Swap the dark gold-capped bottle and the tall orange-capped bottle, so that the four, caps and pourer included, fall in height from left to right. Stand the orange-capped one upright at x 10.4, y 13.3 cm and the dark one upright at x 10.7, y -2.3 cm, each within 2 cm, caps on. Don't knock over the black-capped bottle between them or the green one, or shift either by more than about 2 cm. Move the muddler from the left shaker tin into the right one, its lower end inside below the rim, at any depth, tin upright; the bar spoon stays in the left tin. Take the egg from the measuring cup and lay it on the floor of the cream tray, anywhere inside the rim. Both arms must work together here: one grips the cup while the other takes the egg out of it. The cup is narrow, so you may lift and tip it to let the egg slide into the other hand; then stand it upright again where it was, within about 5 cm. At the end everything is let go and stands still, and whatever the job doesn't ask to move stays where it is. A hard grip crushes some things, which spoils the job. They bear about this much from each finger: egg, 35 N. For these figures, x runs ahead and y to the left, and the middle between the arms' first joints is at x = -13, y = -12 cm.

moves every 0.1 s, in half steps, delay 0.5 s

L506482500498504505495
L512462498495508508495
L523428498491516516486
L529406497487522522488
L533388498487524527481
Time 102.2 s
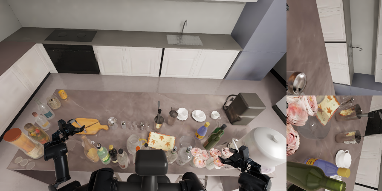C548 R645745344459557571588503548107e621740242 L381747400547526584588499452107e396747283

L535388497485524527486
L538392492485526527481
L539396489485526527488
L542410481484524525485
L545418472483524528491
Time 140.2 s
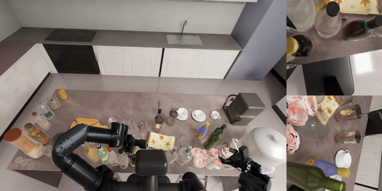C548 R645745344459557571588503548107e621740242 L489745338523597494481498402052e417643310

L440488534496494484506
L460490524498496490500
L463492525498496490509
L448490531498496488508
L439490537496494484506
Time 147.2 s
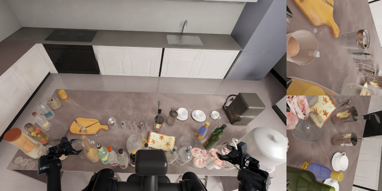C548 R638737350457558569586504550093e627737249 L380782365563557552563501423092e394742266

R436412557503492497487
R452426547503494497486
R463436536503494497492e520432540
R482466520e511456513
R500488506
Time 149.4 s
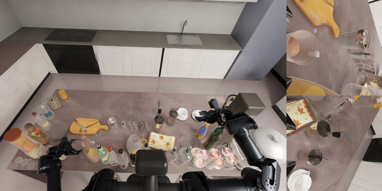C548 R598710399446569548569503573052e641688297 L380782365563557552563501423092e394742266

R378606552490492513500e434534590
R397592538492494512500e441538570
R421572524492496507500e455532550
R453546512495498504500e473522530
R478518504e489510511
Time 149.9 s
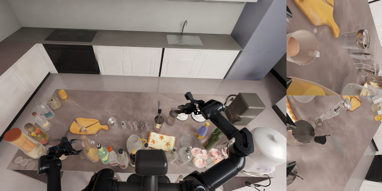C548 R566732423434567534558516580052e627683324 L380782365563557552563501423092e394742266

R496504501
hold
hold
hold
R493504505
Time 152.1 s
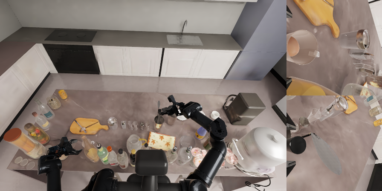C548 R544752431429564529555524580052e613692341 L380782365563557552563501423092e394742266

R494506502
R492506501
R494506502
R494504502
R494504502
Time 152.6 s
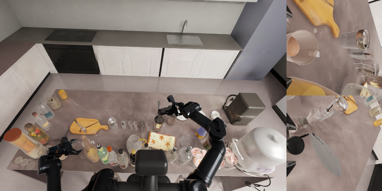C548 R543753431429564529555524580052e612692342 L380782365563557552563501423092e394742266

R494504500498502501500
R496502501498502501460
R500502500500500500460
R499500498500500500460
R499502498500500500471
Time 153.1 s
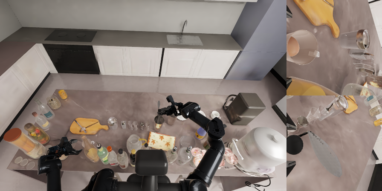C548 R541754432429564529555524580052e611693342 L380782365563557552563501423092e394742266

R501502497500500500471
R501502497500500500471
hold
hold
hold
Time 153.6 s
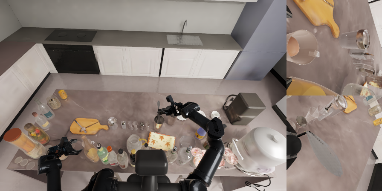C548 R541754432429564529555525579029e610693343 L380782365563557552563501423092e394742266

hold
R500494489506500500490
R501486476513500499490
R504470460520500501490
R504456449527500502490
R502426456523500504490
R502404467516500502490
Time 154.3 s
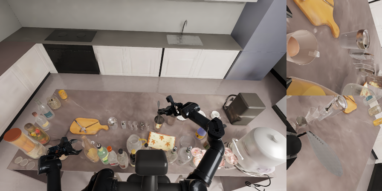C548 R540754431429564531556523580029e613693340 L380782365563557552563501423092e394742266

R499380487511500502490
R497370499507500502490
R498366505
R498366507
R496366506
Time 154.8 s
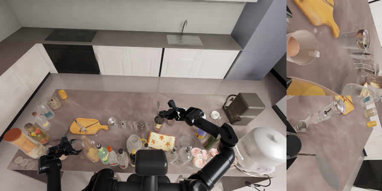C548 R542743421429558541556510582029e624690331 L380782365563557552563501423092e394742266

R496366506
R495366504
R497366503
R494368502
R494370502
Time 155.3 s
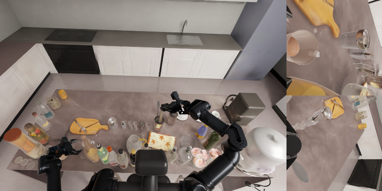C548 R542718420429557542556510582029e624681328 L380782365563557552563501423092e394742266

R494392502
R496412501
R498452501
R498476501
R497490499
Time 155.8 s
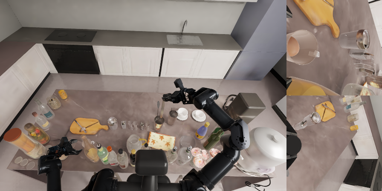C548 R542686420429557542556510582029e617668328 L380782365563557552563501423092e394742266

R497492499
R497492499
R497492499
R498494501
R500496500
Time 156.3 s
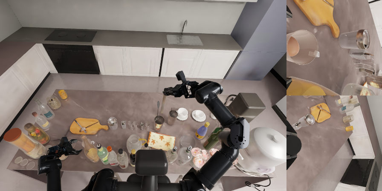C548 R541675421429556543556508582029e613662328 L380782365563557552563501423092e394742266

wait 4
R508500510499500503490e499500503
R532502533498500507490e498504505
R567508562501504513490e497510510
R601518578501506514490e499516513
R630528576502506510490e498520516
R642532562505506502490e498520516
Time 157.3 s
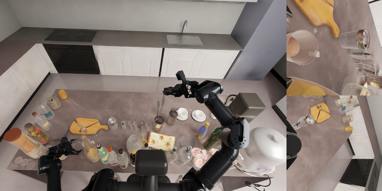C548 R541674421429556542556509583029e612662328 L380782365563557552563501423092e394742266

R637532543505504496490e497518514
R613528525502502493490e496514512
R572522513e497510510
R528514506e499504503
R505508502
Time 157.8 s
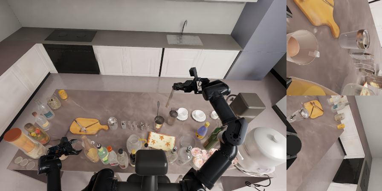C548 R563675435423547544555512583029e612664331 L380782365563557552563501423092e394742266

R498504501
hold
hold
hold
hold
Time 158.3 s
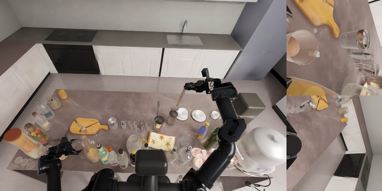C548 R583679439425548546556509582029e611667333 L380782365563557552563501423092e394742266

hold
R503526507502500499490e507512502
R506590521501498497490e520538507
R513668527e534570510
R514712520e542588507
R512702504494502502490e539584500
R509640495494502502490e528560495
R507570491494500500490e512528498
R505546490491500499473
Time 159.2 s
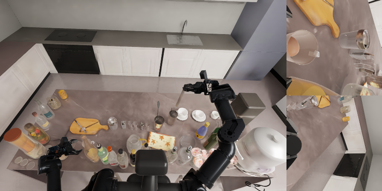C548 R582689442426548546555506583029e613671333 L380782365563557552563501423092e394742266

R501508497498500501473
R502502499500500500473
hold
hold
hold
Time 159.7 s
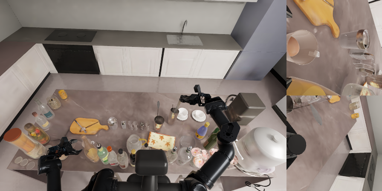C548 R584721444426549546556508583028e619685334 L380782365563557552563501423092e394742266

hold
R497538503e500518504
R490618508e495554515
R486686501e493584520
R486672491494500500490e493576516
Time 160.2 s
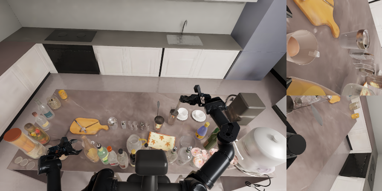C548 R584721444425548546556508583028e619686334 L380782365563557552563501423092e394742266

R491594488494500500490e496540506
R497524497
hold
hold
hold
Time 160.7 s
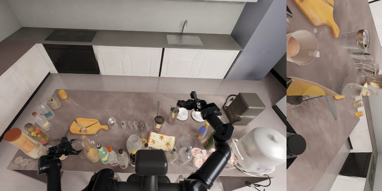C548 R582743445425548547556507583028e619694336 L380782365563557552563501423092e394742266

hold
hold
R499502503
R500504500
R499508498
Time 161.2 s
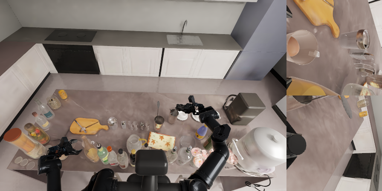C548 R582751444425549546556508583028e619698337 L380782365563557552563501423092e394742266

R499508498
R499510498
R499510498
R500508500
R500508500
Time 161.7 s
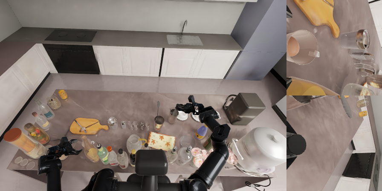C548 R582751444425548546556508583028e618699337 L380782365563557552563501423092e394742266

R499510498
R499508498
R500508500
R500508500
R499506498
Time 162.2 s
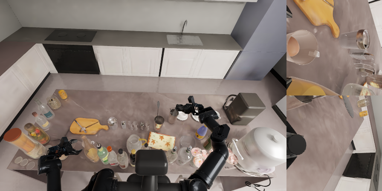C548 R582752444425548546556508583028e618699337 L380782365563557552563501423092e394742266

R499506498
R499508498
R499508498
R500508500
R500510500
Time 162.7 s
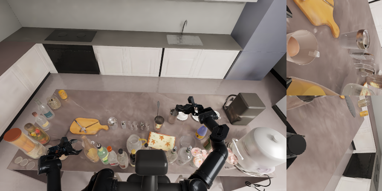C548 R582754444425548546556508583028e618700338 L380782365563557552563501423092e394742266

R501510497
R500500500
R500500500500500500490
hold
hold
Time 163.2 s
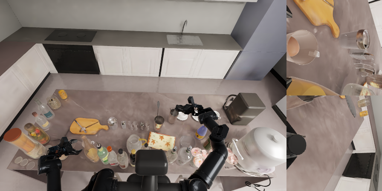C548 R582754445425548546556508583028e618701338 L380782365563557552563501423092e394742266

hold
R499502498500500500517
R501502497500500500517
R502500499500500500519
R502500499500500500508
R513488490500500500506
R526478484
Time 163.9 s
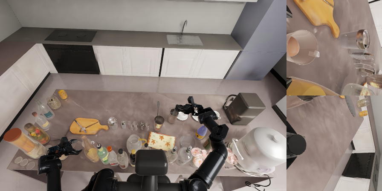C548 R581754445425548546556507583028e618701338 L380782365563557552563501423092e394742266

R549452472500500500506
R561434463
R563410469
R554396473
R541404480
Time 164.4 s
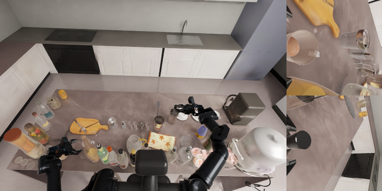C548 R584752443425547546556507583049e620699335 L380782365563557552563501423092e394742266

R532418483
R518456491
R506482498
hold
hold
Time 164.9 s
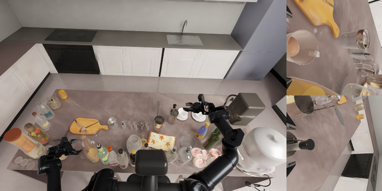C548 R596735436425548545555508583053e627692327 L380782365563557552563501423092e394742266

hold
hold
hold
hold
R497512499499506498505
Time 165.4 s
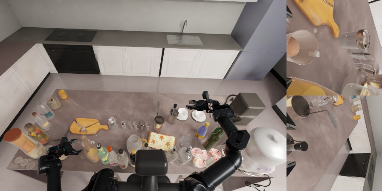C548 R599727434425547546556508583053e630688324 L380782365563557552563501423092e394742266

R492520497499512498505
R486524492499512498513
R486524492499512498511
R484524493499510498507
R485524495499512498500
R490518495497510499500
R489518494497508499512
R488520496499510498512
R484526493499512498509
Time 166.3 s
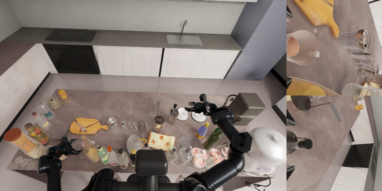C548 R596733433432550554565506576067e632689320 L380782365563557552563501423092e394742266

R484526493499512498500
R484528493499512498500
R489520494498508501500
R488524492498508501512
R490526495499512498512
